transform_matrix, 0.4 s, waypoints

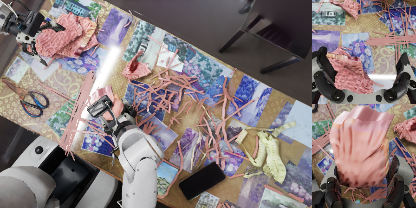R 418 -83 136, 14 66 -74, 96 -28 -7, 94. L 474 189 164, 15 -82 -56, -97 -23 7, 119. Camera 493 -207 879, 4 3 -100, 59 -81 0
right matrix: 0.249 0.959 0.135 0.418 0.700 -0.275 0.658 -0.083 0.669 -0.069 -0.740 0.136; gripper: 0.094
left matrix: 0.180 -0.972 0.153 0.474 -0.533 -0.227 -0.815 0.189 0.827 0.065 -0.558 0.164; gripper: 0.119

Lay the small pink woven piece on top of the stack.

right matrix: 0.092 0.996 -0.019 0.402 0.765 -0.059 0.641 -0.027 0.637 -0.074 -0.767 0.136; gripper: 0.088
left matrix: 0.054 -0.998 -0.043 0.451 -0.539 0.007 -0.843 0.179 0.841 0.069 -0.537 0.174; gripper: 0.120
